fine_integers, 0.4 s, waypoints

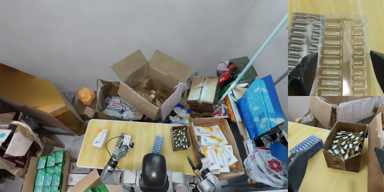R 163 -273 221, 88 41 -26, 41 -91 -6, 82. L 277 190 55, 63 -11 -77, -18 -98 0, 65. Camera -87 45 1249, 57 3 -82, 5 -100 0
16334,-27292,22064,-22376,-4235,-16998,8220,27665,19039,5479,28873,-2593,10430,6521

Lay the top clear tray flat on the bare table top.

16334,-27298,22068,-22380,-4237,-17002,8220,23746,11777,5158,29329,-1010,10523,5911
